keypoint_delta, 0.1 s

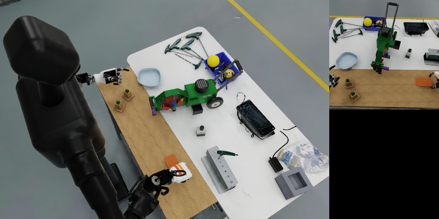R 58 1242 376, -21 87 45, 91 0 41, 67, tips -41 112 188, -39 193 200, -47 126 145, -65 132 133, -87 137 128. L -221 1104 854, 85 -46 -25, 44 36 82, 100, tips 32 75 190, 32 203 199, 41 119 149, 61 124 139, 84 127 136. Camera 1270, 0 86 50, 100 0 0

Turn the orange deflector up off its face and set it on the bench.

R499507501496500498506500503t500500500i500500500
